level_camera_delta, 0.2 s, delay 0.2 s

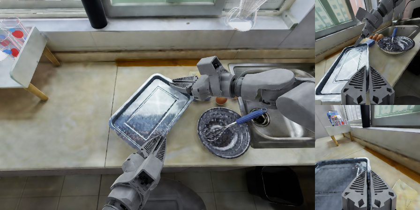R 66 505 358, -68 58 45, 60 9 79, 10. L 12 506 127, 39 54 75, 77 25 -58, 8. Base. Camera 560, 0 89 46, 100 0 0

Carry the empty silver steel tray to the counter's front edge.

R500495501500500501490 L501496499500500499492 B500500500
